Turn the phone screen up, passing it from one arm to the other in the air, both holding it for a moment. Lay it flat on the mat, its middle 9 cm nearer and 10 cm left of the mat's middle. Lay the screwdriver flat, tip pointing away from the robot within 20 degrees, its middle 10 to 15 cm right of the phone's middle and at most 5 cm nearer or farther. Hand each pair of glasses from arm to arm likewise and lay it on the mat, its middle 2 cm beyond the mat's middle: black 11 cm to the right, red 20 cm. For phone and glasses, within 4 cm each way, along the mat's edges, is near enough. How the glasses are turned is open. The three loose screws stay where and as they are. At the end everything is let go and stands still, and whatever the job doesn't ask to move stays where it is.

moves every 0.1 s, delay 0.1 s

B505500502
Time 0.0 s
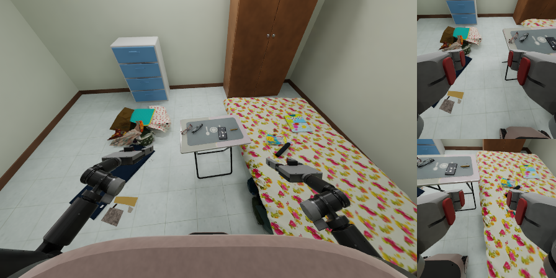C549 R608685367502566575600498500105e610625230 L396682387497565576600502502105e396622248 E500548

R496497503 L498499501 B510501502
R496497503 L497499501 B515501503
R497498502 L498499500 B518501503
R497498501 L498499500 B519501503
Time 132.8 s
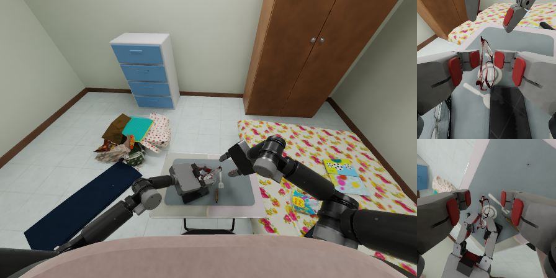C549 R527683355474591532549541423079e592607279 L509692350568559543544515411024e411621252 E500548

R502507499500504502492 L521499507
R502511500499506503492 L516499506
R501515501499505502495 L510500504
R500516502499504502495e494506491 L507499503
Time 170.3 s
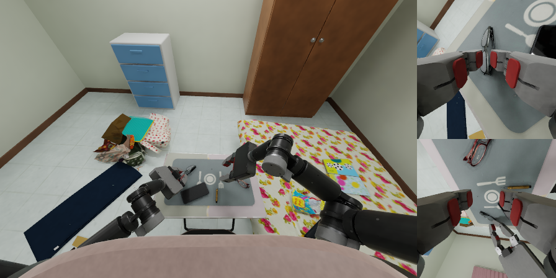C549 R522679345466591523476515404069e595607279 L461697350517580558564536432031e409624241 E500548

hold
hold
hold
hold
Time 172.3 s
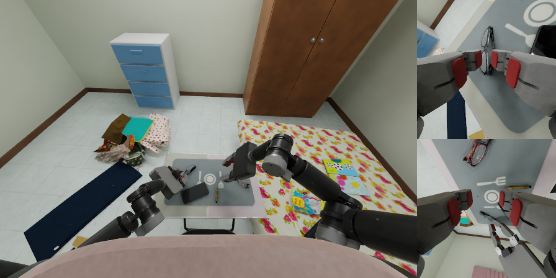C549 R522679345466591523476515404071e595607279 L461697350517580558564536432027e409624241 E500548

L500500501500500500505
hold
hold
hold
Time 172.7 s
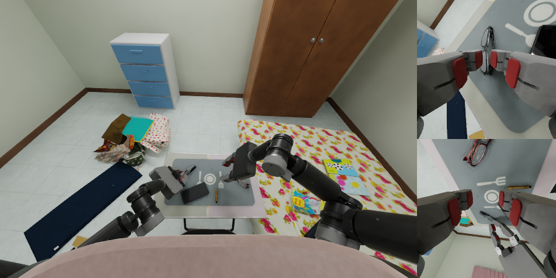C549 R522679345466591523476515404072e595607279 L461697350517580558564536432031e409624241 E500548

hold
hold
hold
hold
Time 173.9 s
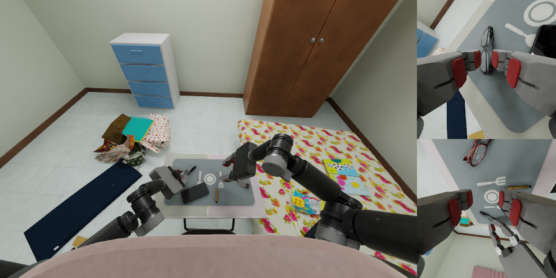C549 R522679345466591523476515404072e595607279 L461697350517580558564536432030e409624241 E500548

L498506501500502499500
L498506501500502500506
L499504500
L500504500500500500496
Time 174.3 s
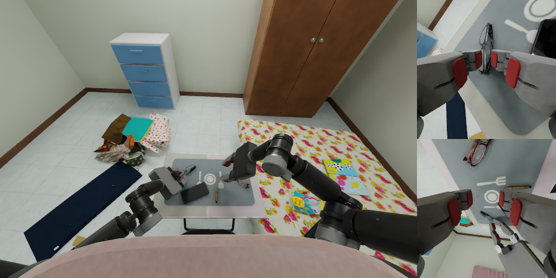C549 R522679345466591523476515404071e595607279 L460700350518580557562536430023e408624242 E500548

L500504500
L500504501500500500494
L500503502500500500488
L500503502
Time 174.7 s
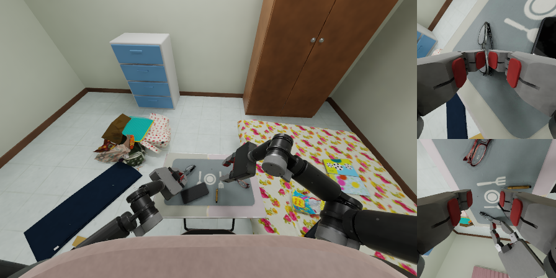C549 R522679345466591523476515404069e595607279 L460701350518580557562536430008e407624242 E500548

L501502503
L501502501
L502501501
L499498500500500500505
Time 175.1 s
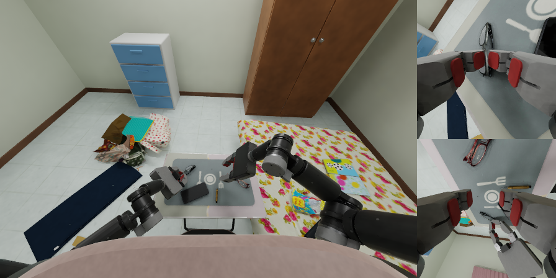C549 R522679345466591523476515404071e595607279 L460701351518580557562536430009e407624242 E500548

L500497500
L500491500
L500486500
L501483500
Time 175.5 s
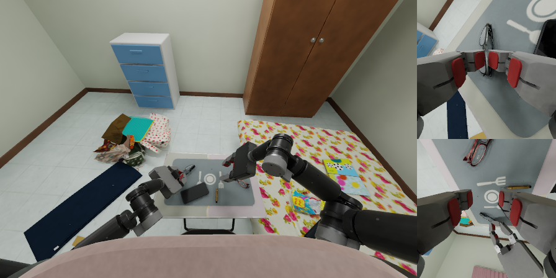C549 R522679345466591523476515404072e595607279 L459698351518580557562536430010e408624243 E500548

L501482500
L501485501
L501489501
L500494500
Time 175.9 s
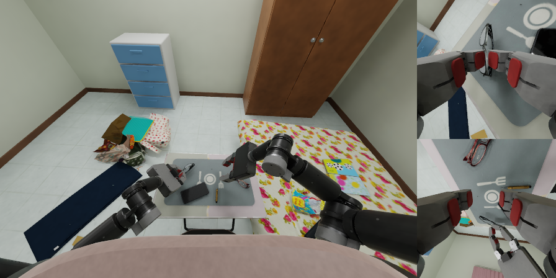C549 R522679345466591523476515404069e595607279 L459692351518580557562536430010e408624243 E500548

hold
hold
hold
hold
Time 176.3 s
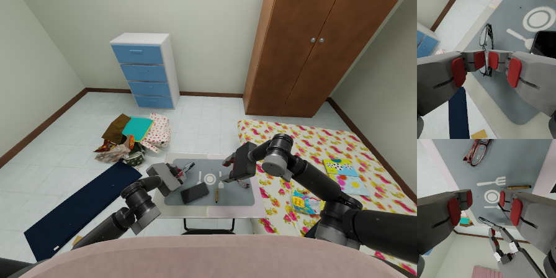C549 R522679345466591523476515404071e595607279 L459692351518580557562536430010e409624243 E500548

hold
hold
hold
hold
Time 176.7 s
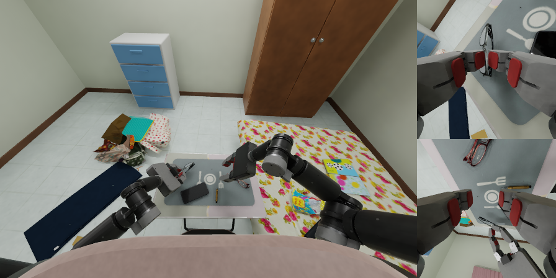C549 R522679345466591523476515404072e595607279 L459692351518580557562536430010e409624243 E500548

hold
hold
hold
hold
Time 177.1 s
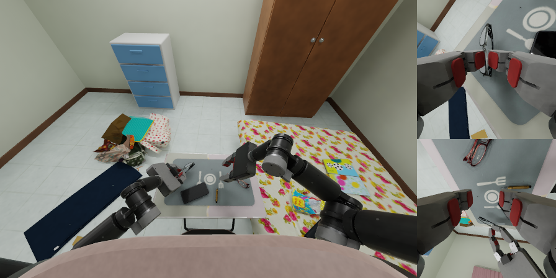C549 R522679345466591523476515404071e595607279 L460691351518580557562536430010e409624243 E500548

hold
hold
hold
hold
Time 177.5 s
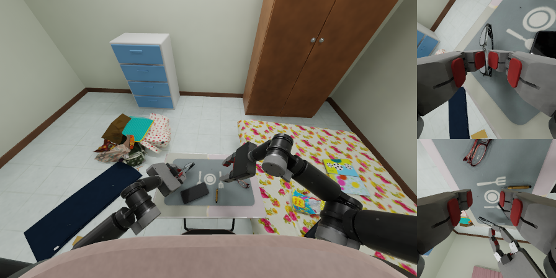C549 R522679345466591523476515404069e595607279 L460691351518580557562536430010e409624243 E500548

hold
hold
hold
hold
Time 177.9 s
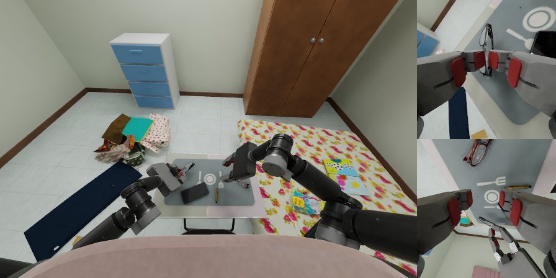C549 R522679345466591523476515404071e595607279 L460691351518580557562536430010e409624243 E500548

hold
hold
hold
hold
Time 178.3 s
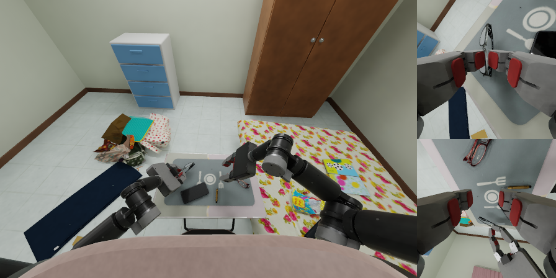C549 R522679345466591523476515404072e595607279 L460691351518580557562536430010e409624243 E500548

hold
hold
hold
hold
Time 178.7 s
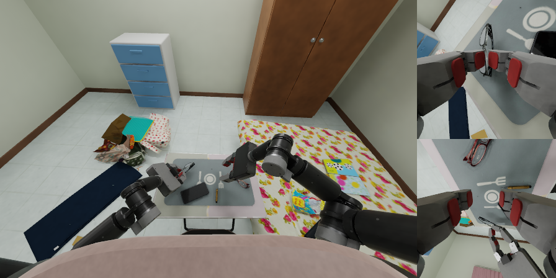C549 R522679345466591523476515404070e595607279 L460691351518580557562536430010e409624243 E500548

hold
hold
hold
hold
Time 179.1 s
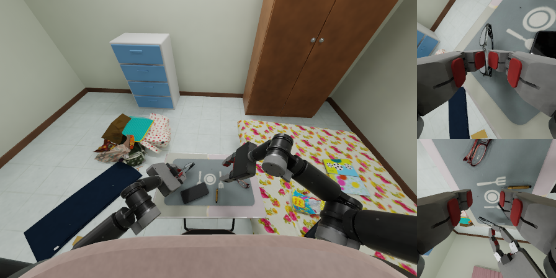C549 R522679345466591523476515404071e595607279 L460691351518580557562536430010e409624243 E500548

hold
hold
hold
hold
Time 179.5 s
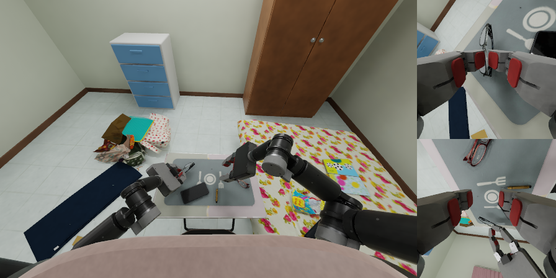C549 R522679345466591523476515404071e595607279 L460691351518580557562536430010e409624243 E500548

hold
hold
hold
hold
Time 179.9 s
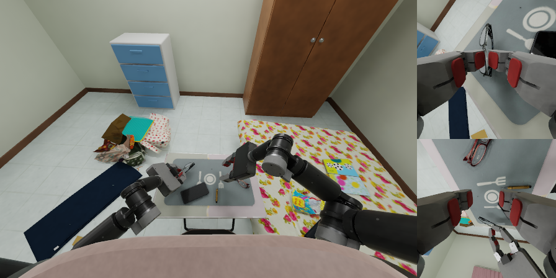C549 R522679345466591523476515404070e595607279 L460691351518580557562536430010e409624243 E500548

hold
hold
hold
hold
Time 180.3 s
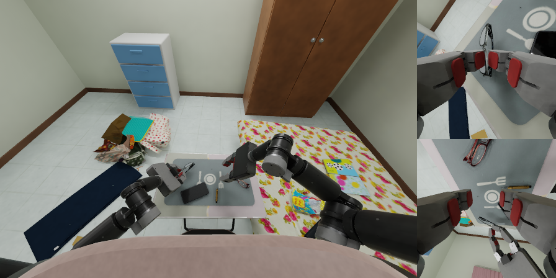C549 R522679345466591523476515404069e595607279 L460691351518580557562536430010e409624243 E500548

hold
hold
hold
hold
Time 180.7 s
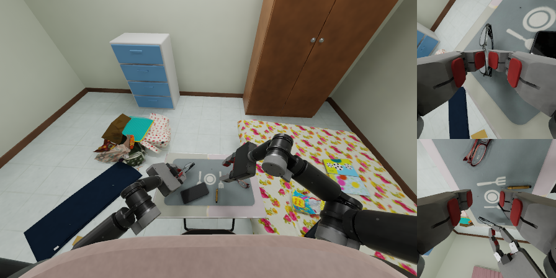C549 R522679345466591523476515404071e595607279 L460691351518580557562536430010e409624243 E500548

hold
hold
hold
hold
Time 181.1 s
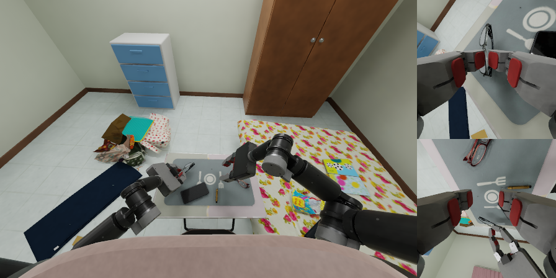C549 R522679345466591523476515404072e595607279 L460691351518580557562536430010e409624243 E500548

hold
hold
hold
hold
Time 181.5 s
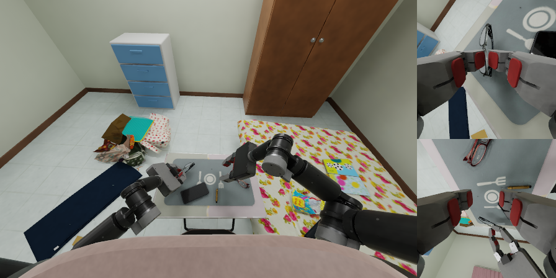C549 R522679345466591523476515404070e595607279 L460691351518580557562536430010e409624243 E500548

hold
hold
hold
hold
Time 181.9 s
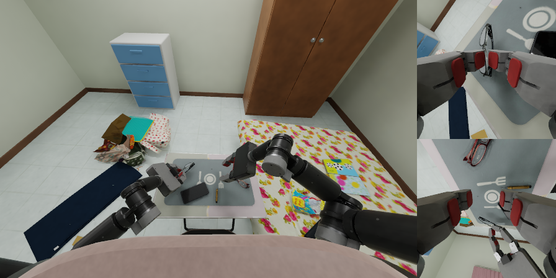C549 R522679345466591523476515404071e595607279 L460691351518580557562536430010e409624243 E500548

hold
hold
hold
hold
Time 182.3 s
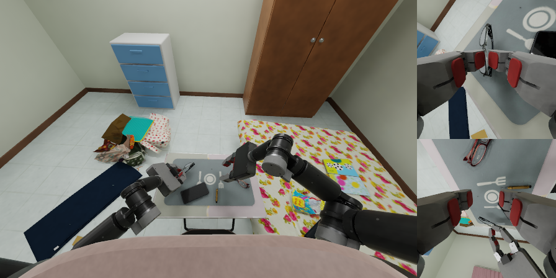C549 R522679345466591523476515404071e595607279 L460691351518580557562536430010e409624243 E500548

hold
hold
hold
hold
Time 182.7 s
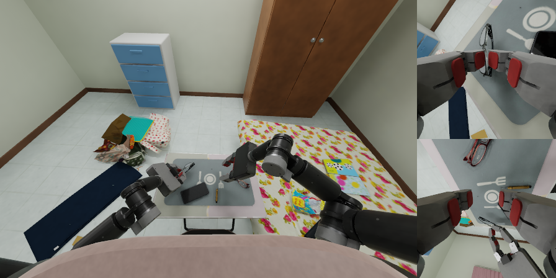C549 R522679345466591523476515404072e595607279 L460691351518580557562536430010e409624243 E500548

hold
hold
hold
hold
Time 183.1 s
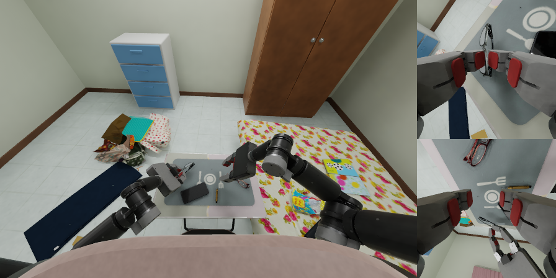C549 R522679345466591523476515404069e595607279 L460691351518580557562536430010e409624243 E500548

hold
hold
hold
hold
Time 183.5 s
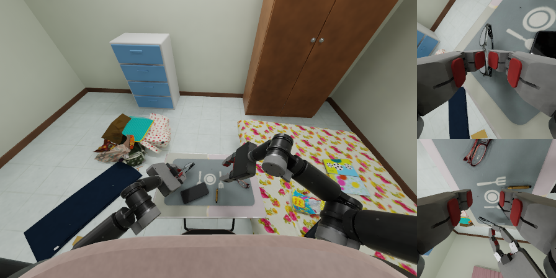C549 R522679345466591523476515404070e595607279 L460691351518580557562536430010e409624243 E500548

hold
hold
hold
L503500500500501500500
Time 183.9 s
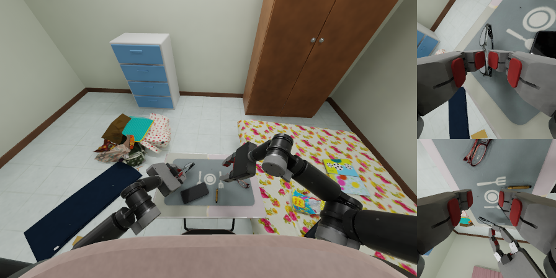C549 R522679345466591523476515404071e595607279 L460691351518580557562536430010e408624243 E500548

L505500500501503500500
L509500500503506501500
L512500499504509501500
L517499499505513501500
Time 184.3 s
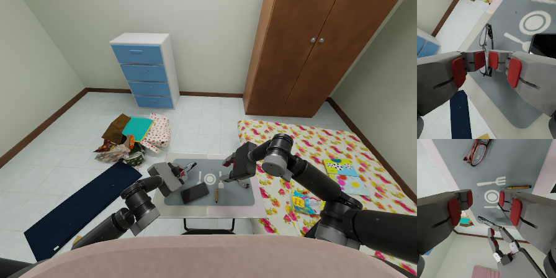C549 R522679345466591523476515404070e595607279 L463691351521578558557538428010e407624243 E500548

L520501497506515502500
L525501497508519502500e486501499
L529500497509521502500e484499502
L530502497509521503500
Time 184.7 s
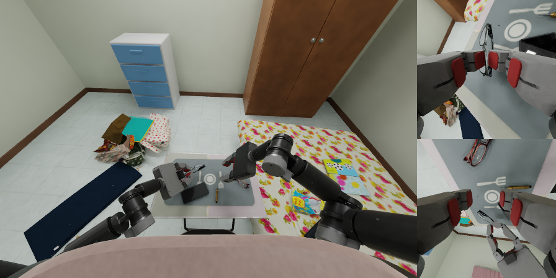C549 R522679345466591523476515404071e595607279 L473690350535573559536548420010e400624244 E500548

L531502497509523503500
R499501500 L530501498509523503500
R499502500499500501500e495501498 L528502499509522503500e488493520
R499504501 L525502499508519502500e494494517
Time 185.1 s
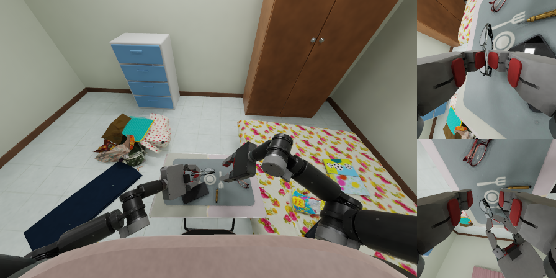C549 R521679345465591523477515404071e595607279 L487691348552567553506559420010e392622250 E500548

R498506501498501502500 L522502500507516501500
R498509501497501502500 L517502500506513502500
R497510501497501503500 L514501500504511502500
R497511501497501503500 L510501499503507501500
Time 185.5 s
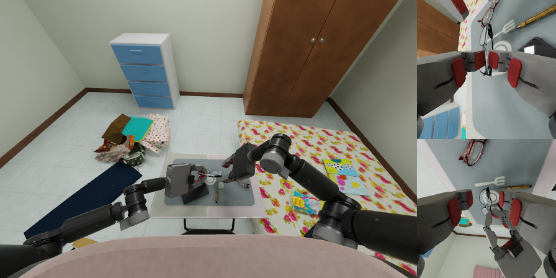C549 R520683345463591520475511404071e594607279 L497692348562563546485567427010e390619258 E500548

R498511501497501503500 L505500501502504500500e506502499
R498509502497501502500 L503500500e507504494
R498508502498501502500
R498505501
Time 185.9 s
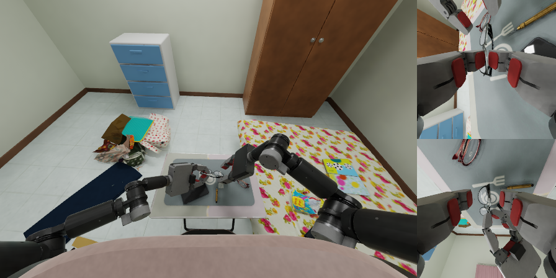C549 R520687345460590517474506404070e594607279 L498692348564563545482569430010e390618259 E500548

R499503500
hold
Le505503495
Le505503495
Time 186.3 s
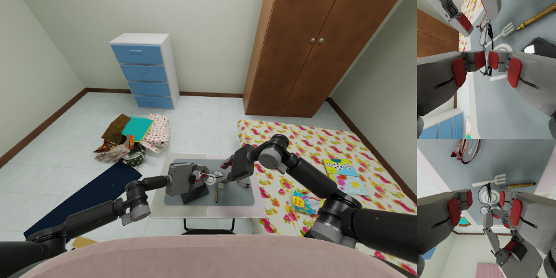C549 R519687346459590517473506404071e594607279 L498692348564563545481569430010e391619259 E500548

hold
hold
hold
hold
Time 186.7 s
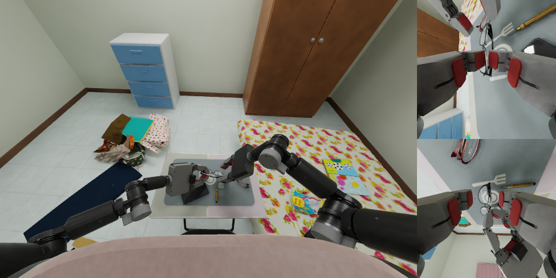C549 R519687346459590517473506404072e594607279 L498692348564563545482569429010e392619258 E500548

hold
hold
hold
hold
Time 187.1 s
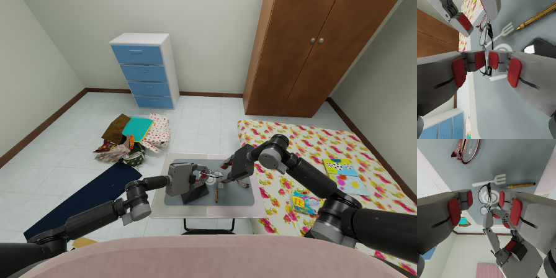C549 R519687346459590517473506404070e594607279 L498692348564563545482569430010e392619258 E500548

hold
hold
hold
hold
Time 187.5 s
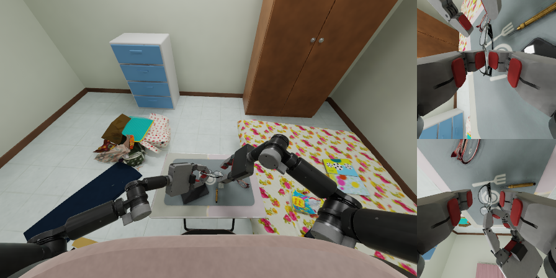C549 R519687346459590517473506404069e594607279 L498692348564563545482569430010e392619258 E500548

hold
hold
hold
hold
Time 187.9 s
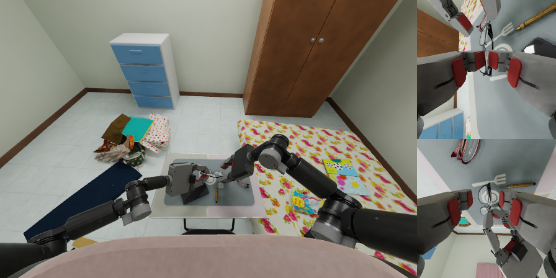C549 R519687346459590517473506404071e594607279 L498692348564563545482569430010e392619258 E500548

hold
hold
hold
hold
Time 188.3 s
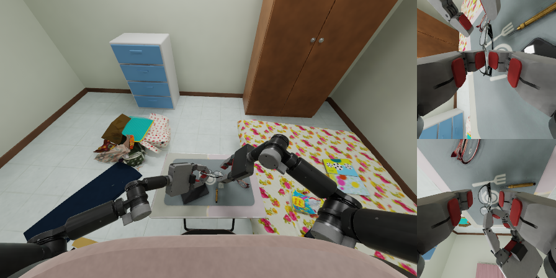C549 R519687346459590517473506404071e594607279 L498692348564563545482569430010e392619258 E500548

hold
hold
hold
hold
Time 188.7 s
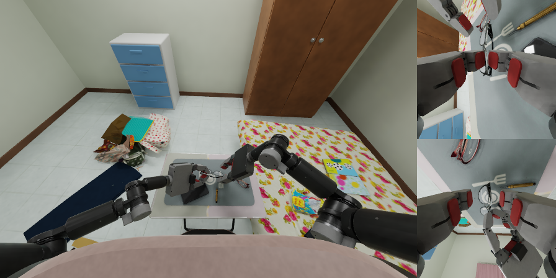C549 R519687346459590517473506404070e594607279 L498692348564563545482569430010e392619258 E500548

hold
hold
hold
hold
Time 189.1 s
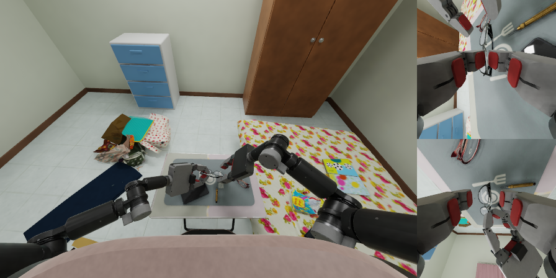C549 R519687346459590517473506404070e594607279 L498692348564563545482569430010e392619258 E500548

hold
hold
hold
hold
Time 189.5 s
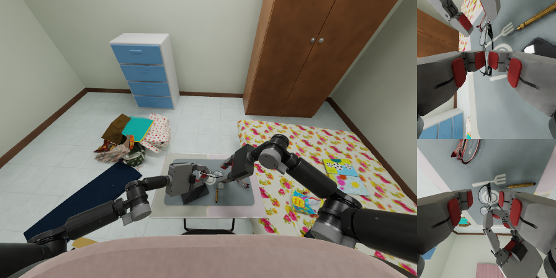C549 R519687346459590517473506404072e594607279 L498692348564563545482569430010e392619258 E500548

hold
hold
hold
hold
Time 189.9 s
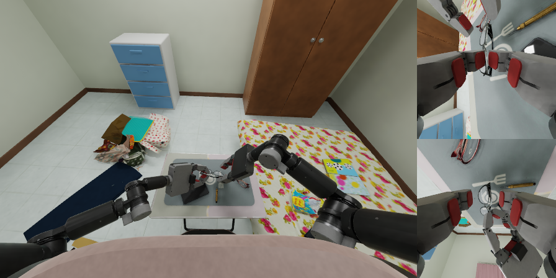C549 R519687346459590517473506404070e594607279 L498692348564563545482569430010e392619258 E500548

hold
hold
hold
hold
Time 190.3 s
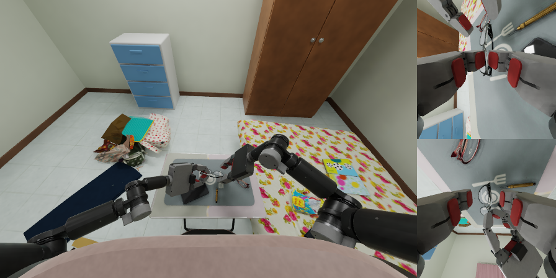C549 R519687346459590517473506404071e594607279 L498692348564563545482569430010e392619258 E500548

hold
hold
hold
hold
